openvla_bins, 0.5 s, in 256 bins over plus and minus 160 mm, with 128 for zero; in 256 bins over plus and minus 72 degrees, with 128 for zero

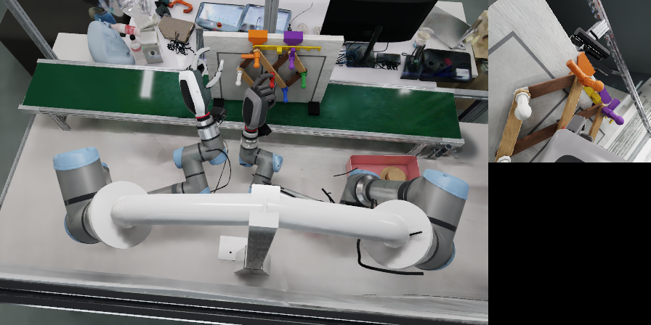R 112 -328 1397, 41 -87 27, -20 -38 -90, 44, tips -34 100 204, -33 159 204, -24 122 123, -46 121 109, -64 115 91. L -101 -362 1193, 68 -66 -32, -73 -58 -36, 50, tips 39 98 200, 35 162 201, 26 121 119, 47 120 105, 66 113 87. Camera 1623, 0 -40 -92

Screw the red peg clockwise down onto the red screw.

126 127 127 125 197 98 138 128 128 128 128 128 128 128 128 128 128 128 128 128 128 128 128 128 128 128 128 128 152 128 128 128 128 128 128 128 128 128 128 128 128 128 128 128
